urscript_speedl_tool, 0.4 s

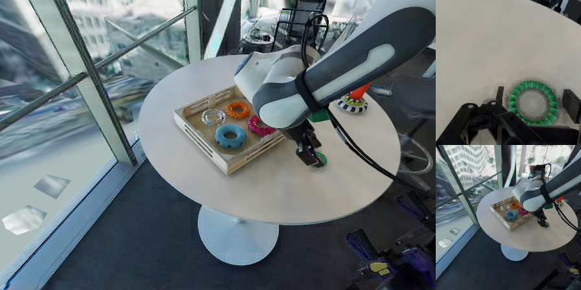R 297 459 396, 70 69 -18, -25 1 -97, 73. Camera 479, 1 73 69, 100 -1 0

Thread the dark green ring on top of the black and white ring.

speedl(in_tool([0.001, 0.001, 0.002, 0.00, 0.00, 0.00]), a=5)
rq_move(43)
